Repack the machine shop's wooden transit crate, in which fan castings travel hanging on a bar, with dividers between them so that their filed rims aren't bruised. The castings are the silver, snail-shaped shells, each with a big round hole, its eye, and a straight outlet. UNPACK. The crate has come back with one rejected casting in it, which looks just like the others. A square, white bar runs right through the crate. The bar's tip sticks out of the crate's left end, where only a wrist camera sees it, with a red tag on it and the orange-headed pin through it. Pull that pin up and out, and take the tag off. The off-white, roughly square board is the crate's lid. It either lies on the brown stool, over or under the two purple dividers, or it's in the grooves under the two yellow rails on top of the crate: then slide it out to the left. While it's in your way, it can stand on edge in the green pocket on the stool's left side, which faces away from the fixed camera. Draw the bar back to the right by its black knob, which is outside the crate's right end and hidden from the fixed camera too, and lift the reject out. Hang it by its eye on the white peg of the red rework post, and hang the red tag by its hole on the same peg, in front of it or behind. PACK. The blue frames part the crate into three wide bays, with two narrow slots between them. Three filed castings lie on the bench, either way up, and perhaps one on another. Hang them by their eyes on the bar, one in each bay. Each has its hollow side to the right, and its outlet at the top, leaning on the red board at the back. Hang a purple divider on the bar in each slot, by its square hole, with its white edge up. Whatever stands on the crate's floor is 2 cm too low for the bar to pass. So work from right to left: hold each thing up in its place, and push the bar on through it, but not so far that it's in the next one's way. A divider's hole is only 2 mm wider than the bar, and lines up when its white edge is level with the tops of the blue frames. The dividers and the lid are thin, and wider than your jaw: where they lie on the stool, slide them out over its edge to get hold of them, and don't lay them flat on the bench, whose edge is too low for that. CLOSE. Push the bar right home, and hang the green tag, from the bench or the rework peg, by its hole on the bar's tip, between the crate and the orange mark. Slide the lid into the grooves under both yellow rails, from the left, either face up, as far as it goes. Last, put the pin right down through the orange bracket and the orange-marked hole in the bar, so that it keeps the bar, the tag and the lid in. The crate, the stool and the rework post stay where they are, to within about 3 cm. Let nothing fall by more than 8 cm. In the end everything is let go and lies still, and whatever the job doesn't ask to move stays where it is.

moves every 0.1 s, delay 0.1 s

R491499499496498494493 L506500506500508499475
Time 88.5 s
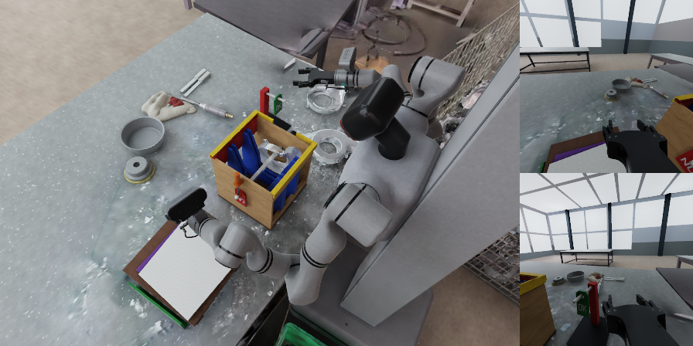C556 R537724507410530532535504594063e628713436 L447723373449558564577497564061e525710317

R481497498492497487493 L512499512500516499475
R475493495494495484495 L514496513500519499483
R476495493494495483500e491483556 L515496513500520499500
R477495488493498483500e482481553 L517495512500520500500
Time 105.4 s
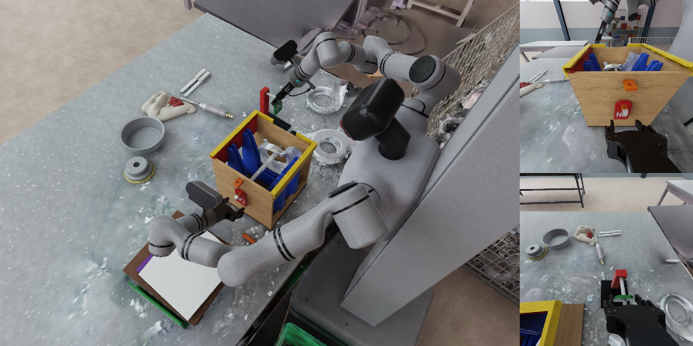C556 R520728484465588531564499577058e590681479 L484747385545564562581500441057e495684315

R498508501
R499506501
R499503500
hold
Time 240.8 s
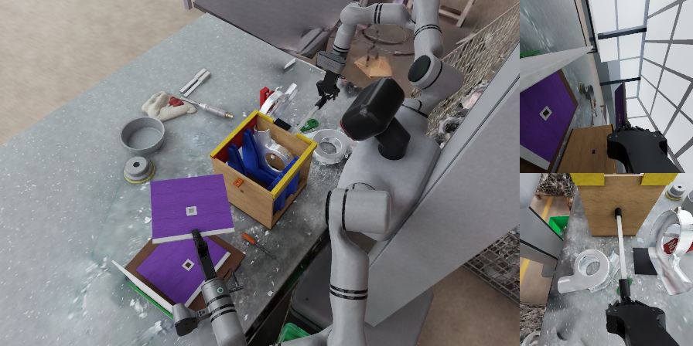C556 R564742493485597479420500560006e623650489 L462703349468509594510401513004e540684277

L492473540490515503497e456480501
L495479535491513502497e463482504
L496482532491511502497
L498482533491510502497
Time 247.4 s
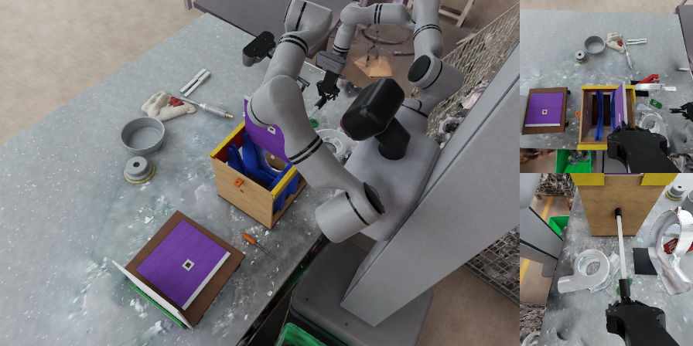C556 R564742493485597479420500560006e623650489 L513689423485598511560500580004e507619366

L498538501
L499531500
L499531500
L499534500
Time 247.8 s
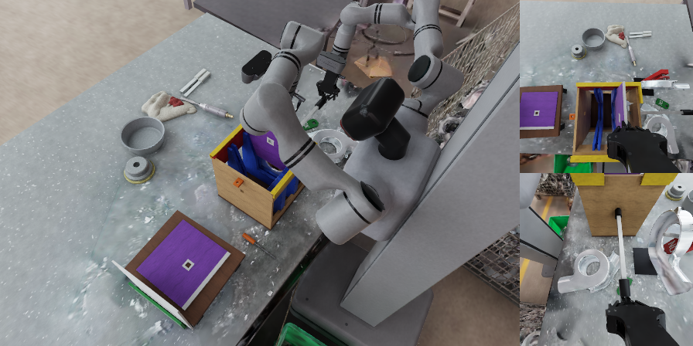C556 R564742493485597479420500560006e623650489 L513702423485598511560500580004e503625367

L500532499e490521502
L500528499e491521502
L500526499
L500523500
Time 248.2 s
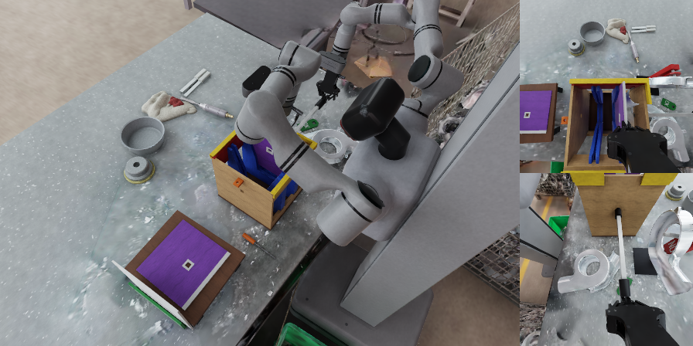C556 R564742493485597479420500560006e623650489 L513714423485598511560500580004e501632368

L500518500
L500514500
L500509500
L500507500
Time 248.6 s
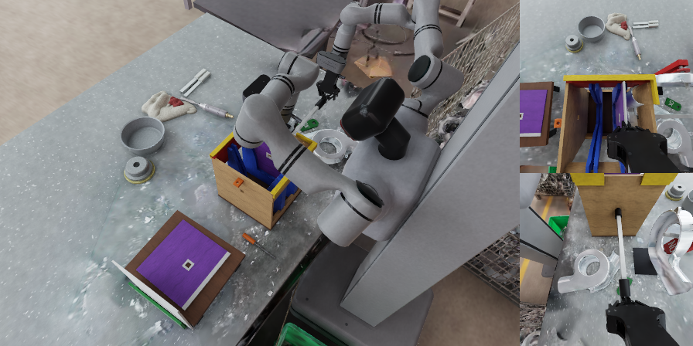C556 R564742493485597479420500560006e623650489 L513720423485598510560500580004e500635369

L500507499
L500508499
L499508500
L499508500
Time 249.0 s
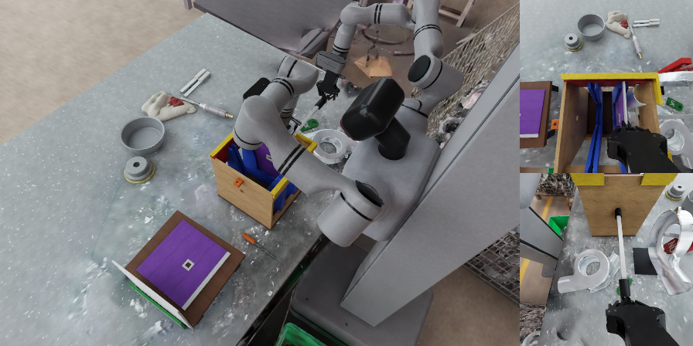C556 R564742493485597479420500560006e623650489 L513722423486598510560500580004e500636369

L500508499
L500506499
L500503500
hold
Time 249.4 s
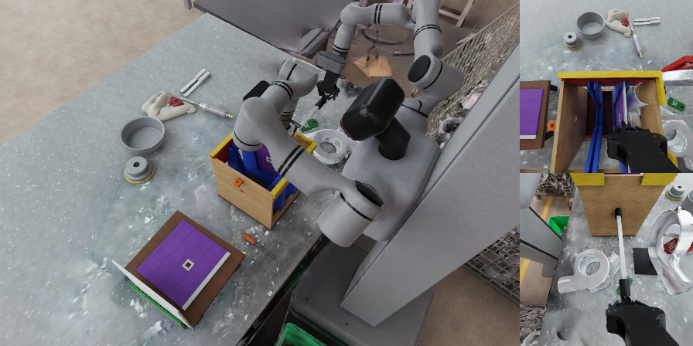C556 R564742493485597479420500560006e623650489 L513724423486598510560500580004e499637369

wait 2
R498500497
R495500494
R494499492
R493499491
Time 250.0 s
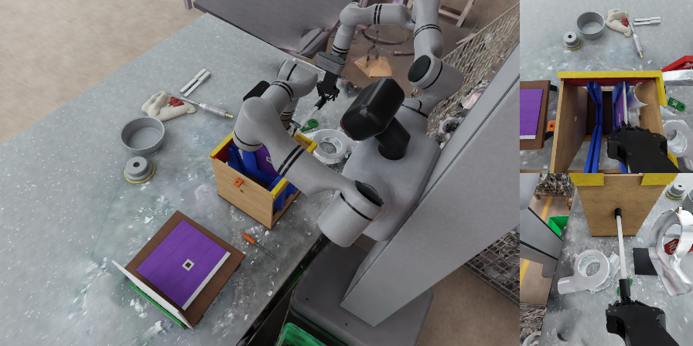C556 R563742491485597480420500560006e623650489 L513724423486598510560500580004e499638369

R494500493
R494500493
R494500492
R493499491
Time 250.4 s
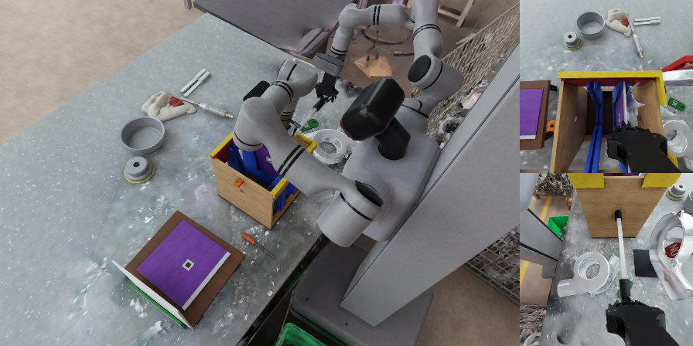C556 R562742489485597480420500560006e622650489 L513724423486598510560500580004e499638369

R495499494
R497500497
R497500498
R498500498
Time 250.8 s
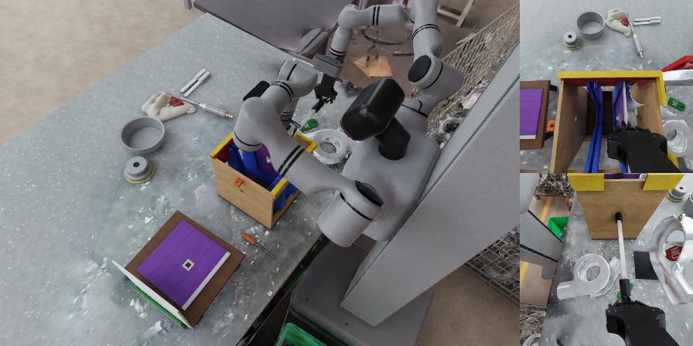C556 R561742488485597479420500560006e622650490 L513724423486598510560500580004e499638369

R498500498
R498500498
R498500498
R498500498
R498500498
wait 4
R510496511501504498540 L500500500500500499523
R520493522503508497540 L500500500500500499523
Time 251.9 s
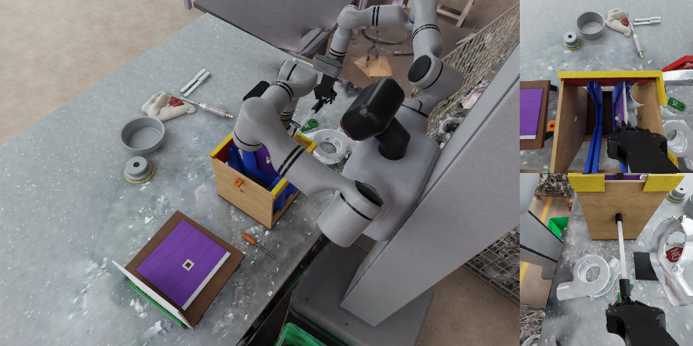C556 R561741488485597479421500561017e622649489 L512724423486598510560501580007e499637369

R519495521503507497540 L501500500500499500518
R515501513504510495526 L503484498
R514506508505515493515 L505470497501499500500
R512507505506515492506 L504465496502492499500
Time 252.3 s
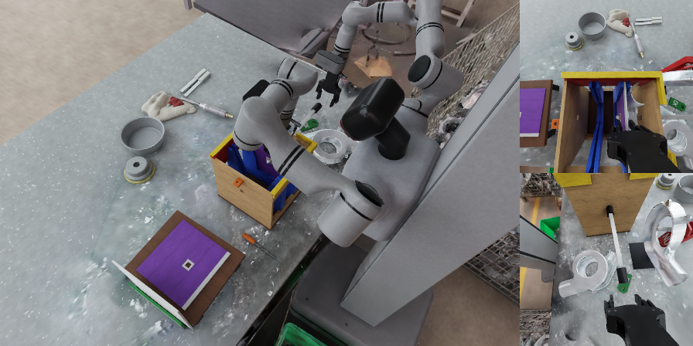C556 R567742493488598486432502573061e624647489 L513719422485598510559500581025e500635368

R508507500505515492500 L502468494502485498500
R507507495505514492500 L500472494502482498500
R510508492505514491500 L499474494502482498500
R514508489504514491500 L500476494502482498500
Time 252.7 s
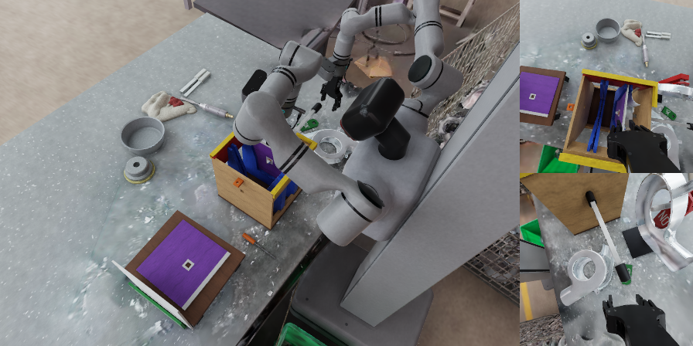C556 R570745491498600494452505588063e622645489 L512708419485599509538497593025e501628366

R518508489504514491500 L500476494503482498500
R523508489504515492500 L501476493503482498500e500492493
R526508488504515494500e506503500 L500475493503482498500e500492494
R513511482504515498500e505508500 L500477492502482498500
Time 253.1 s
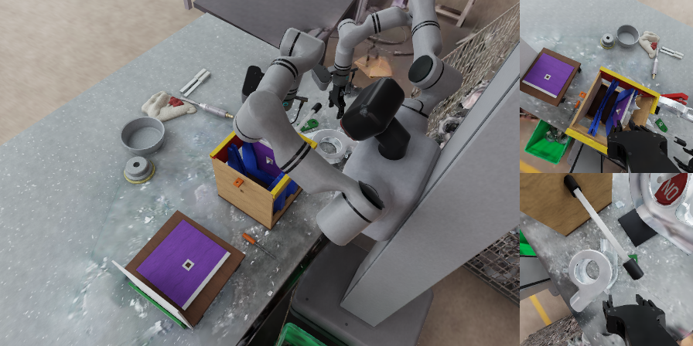C556 R577748484507600497474505596063e620646490 L512698416485599508511493599025e501624363

R500514476504515501500 L500477492502482498500
R494509482502507502500 L502485496502490498500
R487507486501502503500 L502488497502492499500
R478508486501504504500 L502486495502489498500
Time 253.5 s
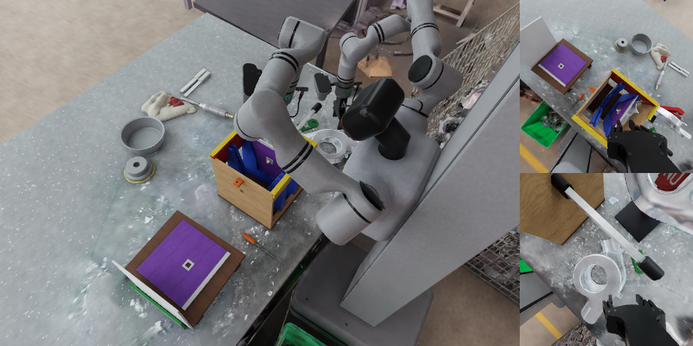C556 R576752476504600500489501599063e618650490 L512692414486599508492491599025e502620361

R472509479501504505500 L502483494502488498500
R483505489501502503500 L501480493503485498500
R495502497 L502478492503483498500
R501500504 L502476491503482498500
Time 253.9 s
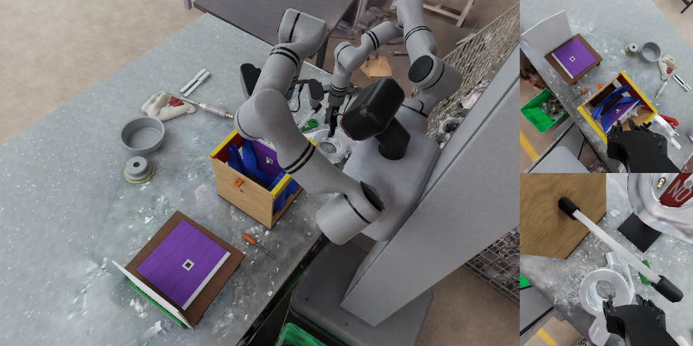C556 R568754470499600499492501600063e614653490 L511685411486599508470488595025e503617358

R501500504 L502476491503482498500
R502500504 L502476490504483498500
R502500504 L502476490504483498500
R501500504 L502476489504482498500
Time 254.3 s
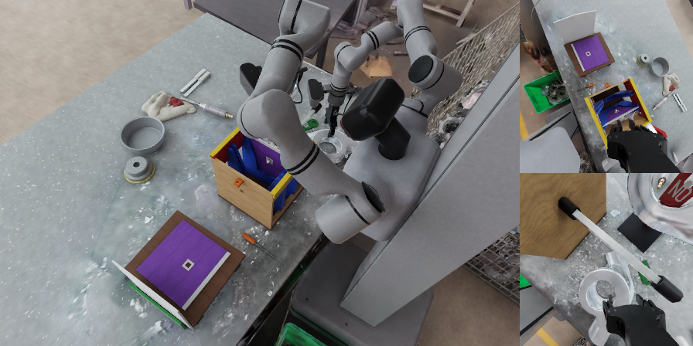C556 R568754470499600499492501600063e614653490 L511674406487599509443485581025e505612353

R501500504 L502477489504482498500
R502500504 L502478488504482498500
R502500504 L502478488504482498500
R501500504 L502486493502490499500
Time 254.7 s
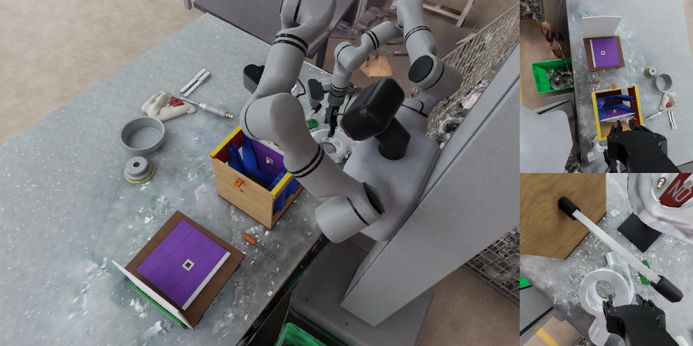C556 R568754470499600499492501600063e614653490 L512667402487599510425483565025e506608349

R501500504 L502488494502492499500
R502500504 L502488493502489499500e509489489
R502500504 L502487492502489499500e510487487
R501500504 L503490498503494499500
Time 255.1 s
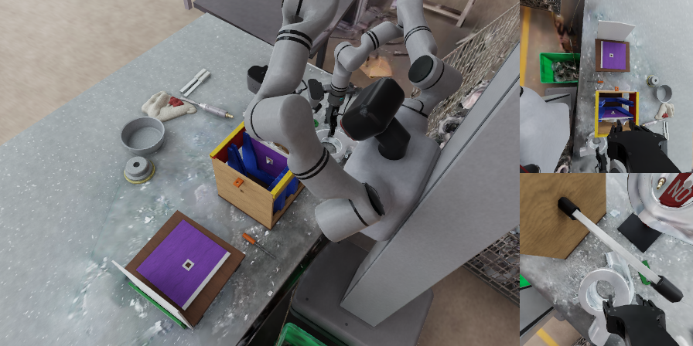C556 R568754470499600499492501600063e614653490 L511662398486599510417483553025e509605345

R501500504 L503492498502496499500
R502500504 L503493497502494499500
R502500504 L503493496502494499500
R502500504 L502494496501495499500e508492491
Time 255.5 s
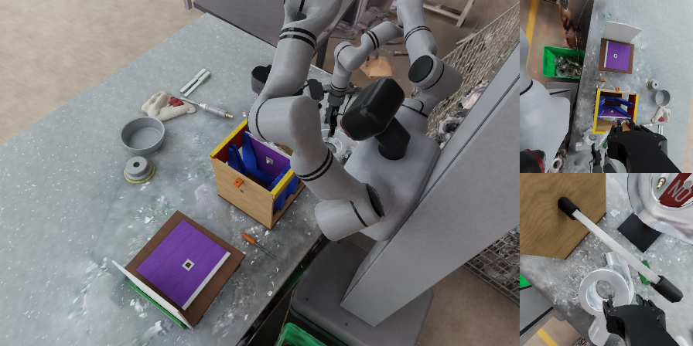C556 R568754470499600499492501600063e614653490 L512660397486598511413483545025e511602343

R501500504 L502494496501496499500e510491491
R501500504 L503492499503496499500
R502500504 L502493499502496499500
R502500503 L502496500
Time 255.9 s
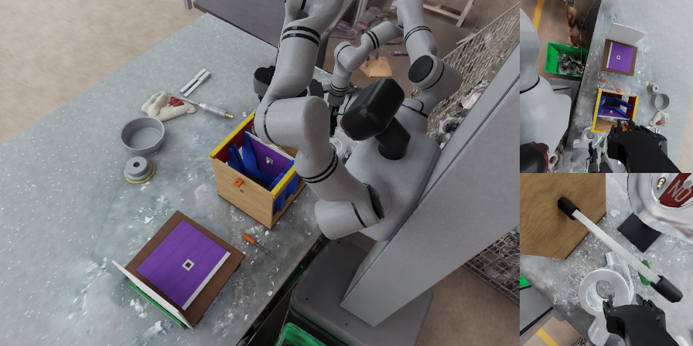C556 R568754470499600499492501600063e614653490 L512657396487598512410483540025e513601341

R502500503 L502499500
R501500504 L502500500
R501500504 L502500500
R502500504 L502500500
R502500504 L502500500
R501500504
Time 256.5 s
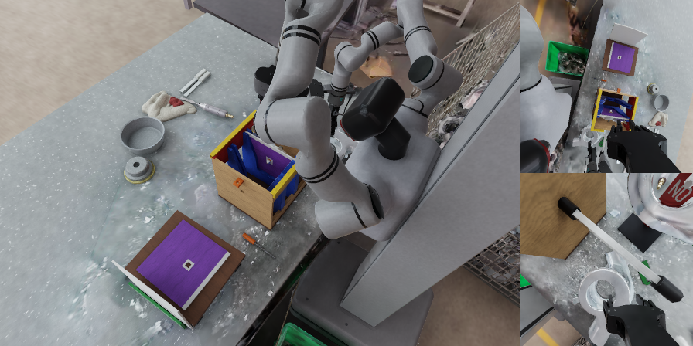C556 R568754470499600499492501600063e614654490 L512657395487598512410483540025e513600341

R501500504
R502500504
R502500504
R501500504
R501500504
R502500504
R501508504
R501515504501499499500
R502512503
R501510503
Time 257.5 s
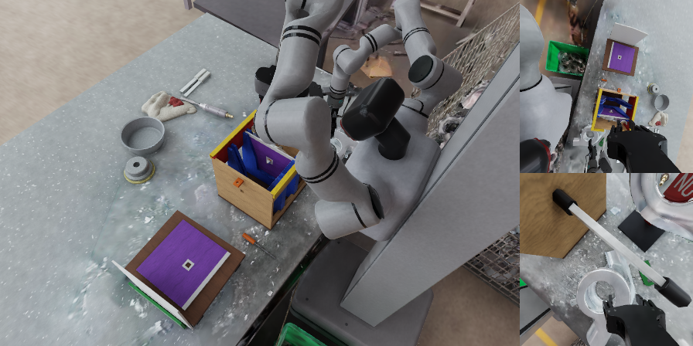C556 R568758470500600499491501600063e613656490 L512657396487598512410483540025e513600340

R501511504
R502512503
R502507503
R502506504
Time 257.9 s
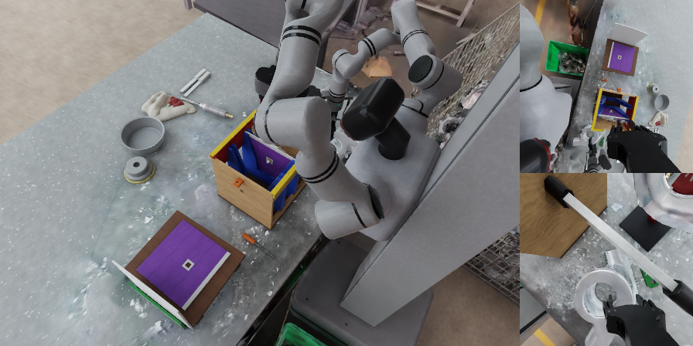C556 R568761470500600499491501600063e613658490 L512657396487598512410483540025e513600340

R501507504
R502508503
R501508503
R502508504
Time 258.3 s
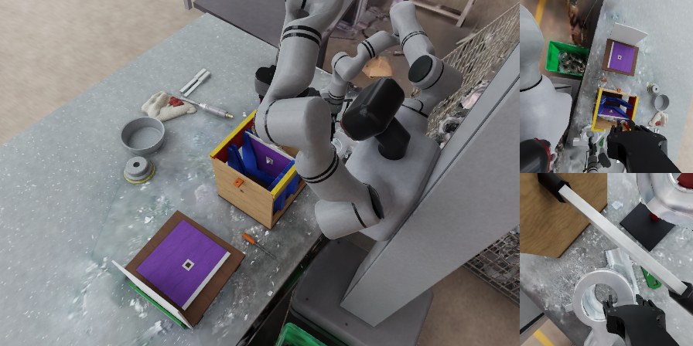C556 R568764470500600499491501600063e613660490 L512657396487598512410483540025e513600340

R502505504
R502503503
R501501504
R502501504
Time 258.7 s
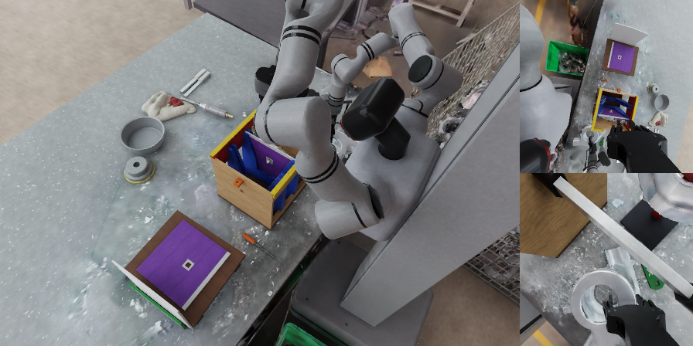C556 R568765470500600499491501600063e613661490 L512657396487598512410483540025e513600340

R502500504
R502500504
R502500504
R502500504
R502500504
R502500504
R501500503
R501500502
hold
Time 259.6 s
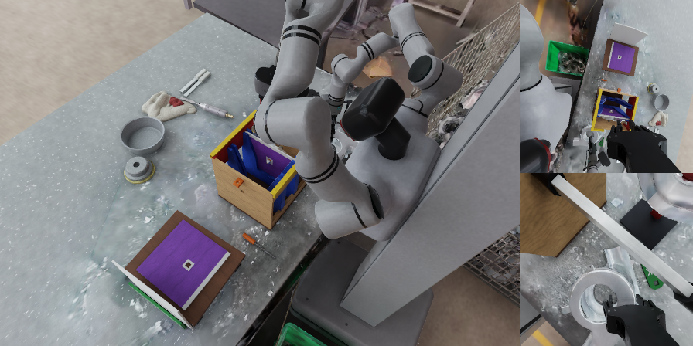C556 R568765471500600500491500600063e613661490 L512657396487598512410483540025e513600340

hold
hold
R500500501501500500460
R500500501500500500460
R500501500500500500460
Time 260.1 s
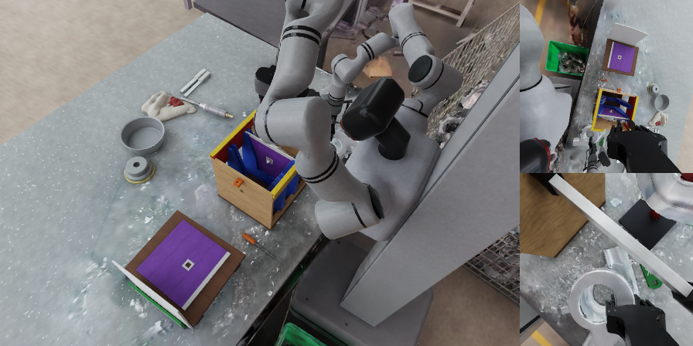C556 R569765471500600500491500600044e613661490 L512657396487598512410483540025e513600340

R500500500500500500460
R500500500500500500460
R500500499500500500460
hold
